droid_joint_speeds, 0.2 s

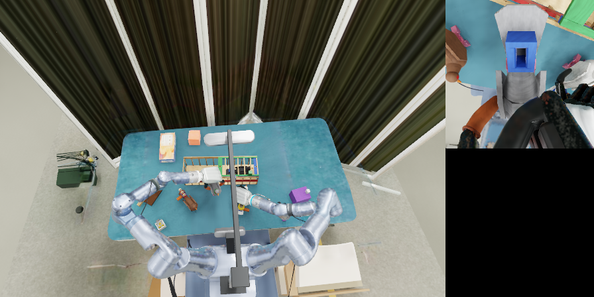R joints 40 -81 21 -112 -39 28 -115, 334 -93 60, -5 -10 -99, 32 94 -11, 65, tips -43 82 127, -59 136 143, -43 77 79, -57 76 66, -73 78 57. L joints -51 -69 -42 -86 14 -28 96, 364 61 171, -39 -10 -92, 28 -96 -1, 49, tips 16 88 127, 34 135 143, 30 84 80, 44 81 69, 59 84 56. Camera -103 22 1354, 51 -1 -86, -6 -100 -2

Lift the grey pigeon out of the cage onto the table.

[0.00, 0.00, 0.00, 0.00, 0.00, 0.00, 0.00, 0.29, 0.000, 0.000, 0.000, 0.000, 0.000, 0.000, 0.000, 0.000, 0.000, 0.000, 0.000, 0.000, 0.000, 0.000, 0.000, -0.17, -0.31, 0.00, 0.53, 0.14, -0.80, 0.34, 1.00, 0.000, 0.000, 0.000, 0.000, 0.000, 0.000, 0.000, 0.000, 0.000, 0.000, 0.000, 0.000, 0.000, 0.000, 0.000]
